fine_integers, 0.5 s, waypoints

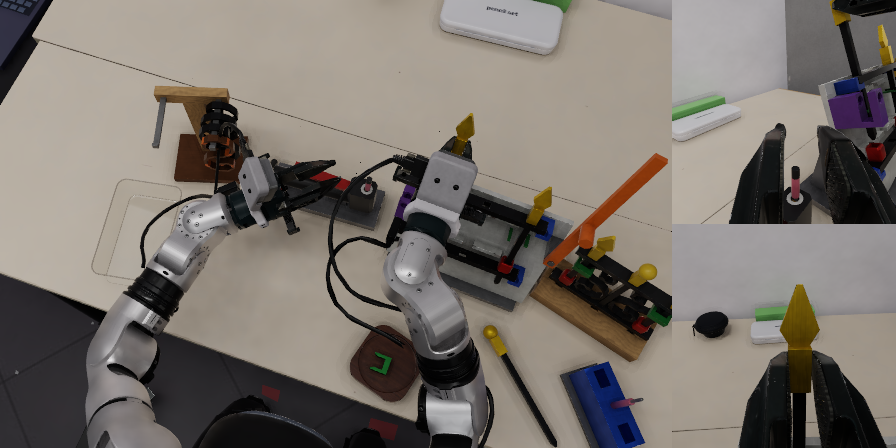R 450 -58 262, 99 -6 -8, -6 -100 0, 13. L 406 88 177, 63 -76 16, -77 -64 -4, 19. Camera 75 -34 922, 34 12 -93, 32 -95 0
44974,-5770,26151,22827,-677,20985,1292,40634,8793,17731,15357,-7633,18305,1927

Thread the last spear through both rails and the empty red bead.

44527,-5865,24817,22852,-777,20929,0,40627,8805,17750,15355,-7633,18300,1939
